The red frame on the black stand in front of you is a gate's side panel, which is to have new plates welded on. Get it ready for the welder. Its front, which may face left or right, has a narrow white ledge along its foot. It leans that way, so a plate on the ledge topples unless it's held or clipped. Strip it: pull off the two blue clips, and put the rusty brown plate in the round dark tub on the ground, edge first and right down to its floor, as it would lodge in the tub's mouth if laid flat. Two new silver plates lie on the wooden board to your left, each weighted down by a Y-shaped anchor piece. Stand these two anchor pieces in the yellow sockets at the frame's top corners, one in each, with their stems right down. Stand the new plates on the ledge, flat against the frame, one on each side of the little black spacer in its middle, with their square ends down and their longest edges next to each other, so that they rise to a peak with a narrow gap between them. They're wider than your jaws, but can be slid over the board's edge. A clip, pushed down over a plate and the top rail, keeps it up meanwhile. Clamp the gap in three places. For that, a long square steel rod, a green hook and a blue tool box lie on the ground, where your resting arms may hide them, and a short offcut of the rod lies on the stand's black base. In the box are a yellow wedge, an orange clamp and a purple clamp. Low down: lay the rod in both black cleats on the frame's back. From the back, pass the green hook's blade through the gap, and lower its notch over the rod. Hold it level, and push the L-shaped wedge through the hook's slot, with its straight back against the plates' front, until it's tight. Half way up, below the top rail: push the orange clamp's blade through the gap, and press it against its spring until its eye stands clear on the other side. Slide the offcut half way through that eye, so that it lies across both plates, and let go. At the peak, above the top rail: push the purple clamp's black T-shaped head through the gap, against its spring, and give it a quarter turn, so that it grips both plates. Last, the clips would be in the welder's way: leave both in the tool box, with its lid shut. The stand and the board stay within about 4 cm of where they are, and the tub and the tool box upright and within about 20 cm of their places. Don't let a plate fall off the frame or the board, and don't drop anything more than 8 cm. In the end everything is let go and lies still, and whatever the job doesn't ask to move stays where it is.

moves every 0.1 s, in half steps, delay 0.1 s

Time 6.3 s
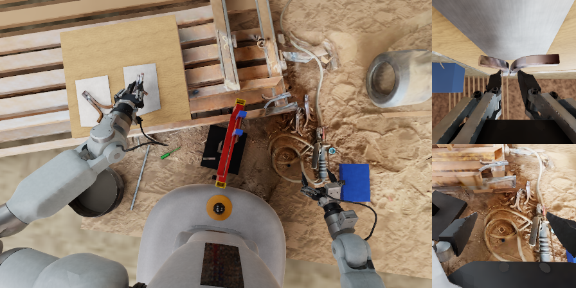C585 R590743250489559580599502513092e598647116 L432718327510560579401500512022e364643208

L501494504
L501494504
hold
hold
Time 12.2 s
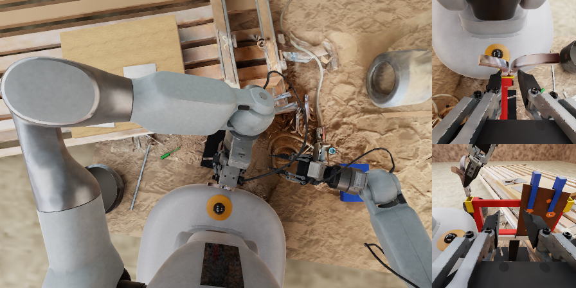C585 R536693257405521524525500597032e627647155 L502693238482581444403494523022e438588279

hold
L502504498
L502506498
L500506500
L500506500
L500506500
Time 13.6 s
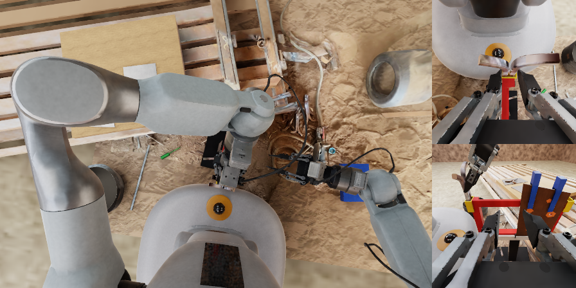C585 R536693257405521524525500597032e627647155 L502697237482581444403494523022e440589279

L500512500
L500500500
L500500500
hold
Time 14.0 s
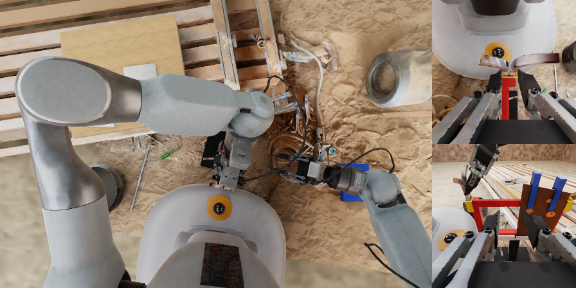C585 R536693257405521524525500597032e627647155 L502698237481581444403494523022e440590280

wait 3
L502500502
L502504502
L500506502
L500510502
L500512500
L500508500
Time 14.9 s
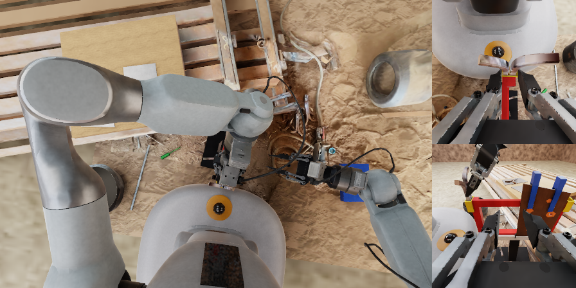C585 R536693257405521524525500597032e627647155 L502700238482581444403494523022e441590280

L500508500
L500510502
L500508500
L502504502
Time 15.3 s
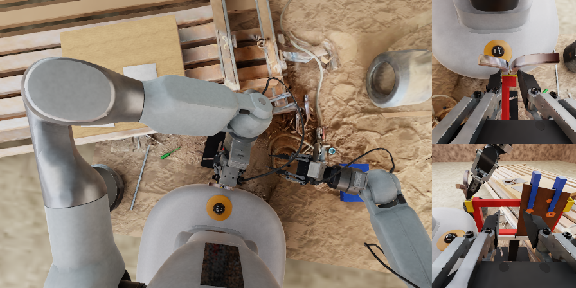C585 R536693257405521524525500597032e627647155 L502701238482581444403494523022e441591280

hold
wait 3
L500500500500500500515
L500500500500500500515
L500500500500500500512
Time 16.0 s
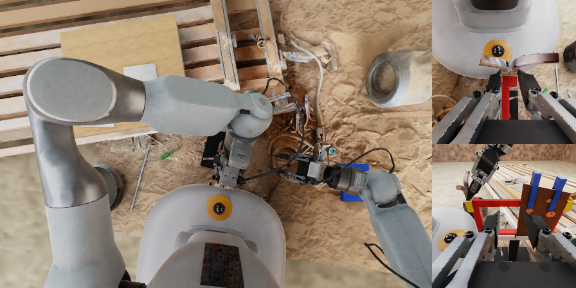C585 R536693257405521524525500597032e627647155 L502701238482581444403494523031e441592280

L500500500500500500505
hold
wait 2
L503478516
L507456533500498500500
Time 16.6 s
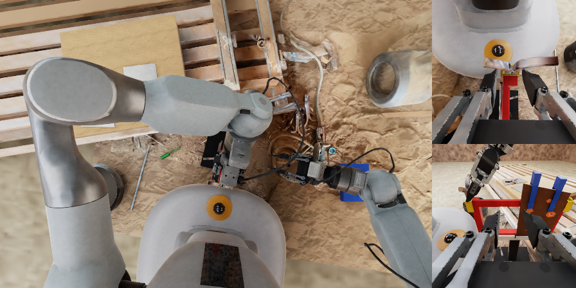C585 R536693257405521524525500597032e627647155 L502700238481580443403494524035e440591280

L497466554509486502500
L482488561511476504500
L466504560511470504496
L462510559513466505500
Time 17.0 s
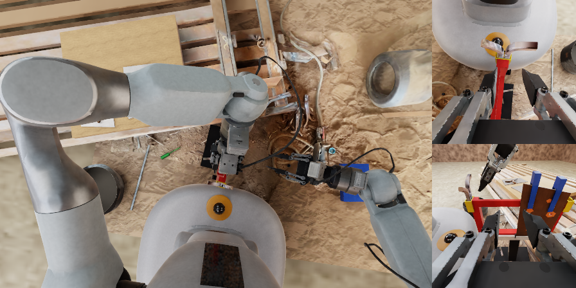C585 R536693257405521524525500597032e627647155 L500696249488583446401492508035e434586278

L459512558516466507494
L461512555515466505500
L459512556513466505495
L457512556513466505500e455480479
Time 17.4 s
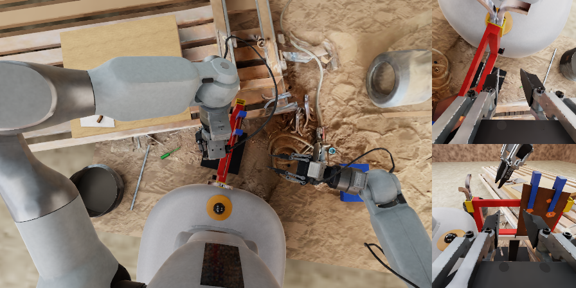C585 R536693257405521524525500597032e627647155 L493698262498589454402488482029e422584274

L459512558513466505495e459482478
L457512558513466505500
L459512558513466505495
L459512558513466505500
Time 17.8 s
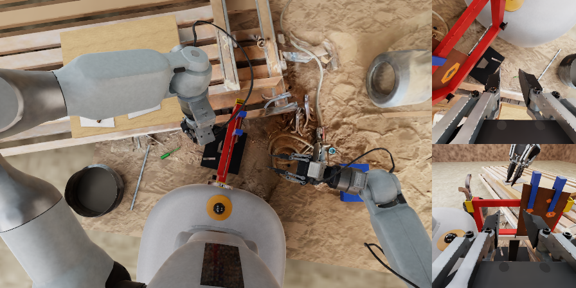C585 R536693257405521524525500597032e627647155 L485701274505593463411488457024e413581270

L459512558515466505495
L457512558515464505500
L457512556513466505495e457512481
L457512556513468505500e460516484
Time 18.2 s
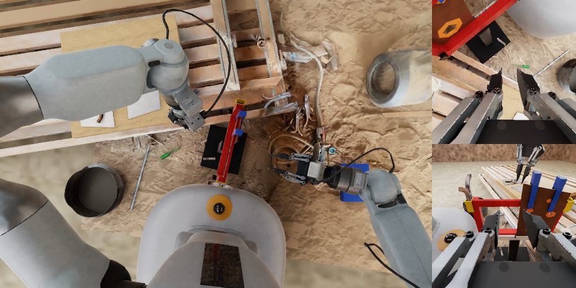C585 R536693257405521524525500597032e627647155 L476704286509596475425490434019e406581266

L477508536507480503500
L475508536507482503500
L462512551511474504500
L466510542509478502500
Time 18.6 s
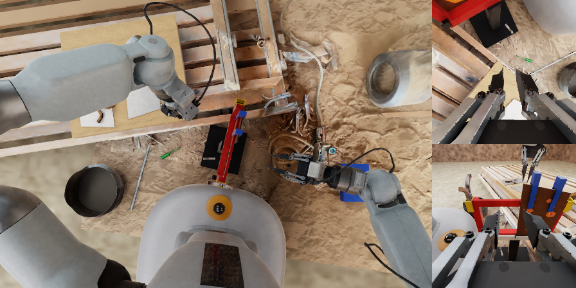C585 R536693257405521524525500597032e627647155 L471706295511598484438494422017e401583264

L466508542511480502495
L460510553513474503495
L463510545509478504500
L464508544509480502500e476520491
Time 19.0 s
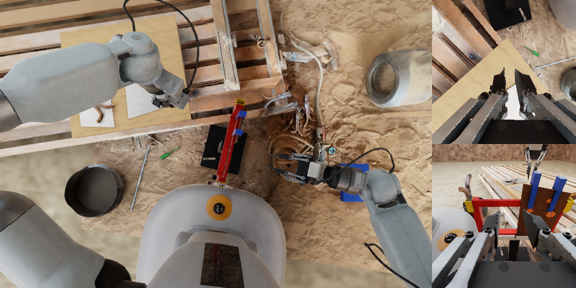C585 R536693257405521524525500597032e627647155 L464708305511599493450499413013e396585262

L458512552513476501500e471524488
L461512549511476502500
L461512547511478504500
L456514554511478504500
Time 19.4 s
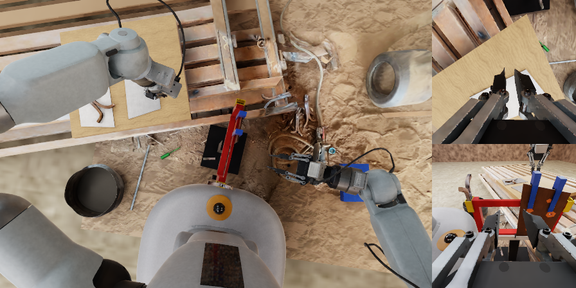C585 R536693257405521524525500597032e627647155 L457710315510599503465506406013e393588260

L454514551509478502500
L454512553511478502495e484520493
L450514556513478501495
L452514555513478501500
